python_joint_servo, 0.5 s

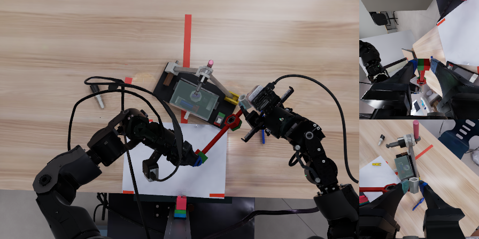R joints 30 57 -42 92 57 25 -37, 348 -137 201, 46 54 -70, 76 -65 0, 22. L joints -45 -34 67 86 71 4 -69, 197 -23 185, -39 -73 -56, 36 44 -82, 28. Camera 222 20 1209, 7 0 -100, 4 -100 0
right.servo_j([0.528, 1.000, -0.728, 1.608, 1.002, 0.429, -0.648])
right.gripper.move(0.022)
left.servo_j([-0.787, -0.600, 1.178, 1.501, 1.238, 0.067, -1.204])
left.gripper.move(0.028)

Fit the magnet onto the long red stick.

right.servo_j([0.528, 1.003, -0.728, 1.613, 0.997, 0.424, -0.647])
right.gripper.move(0.000)
left.servo_j([-0.788, -0.599, 1.182, 1.494, 1.239, 0.070, -1.205])
left.gripper.move(0.043)
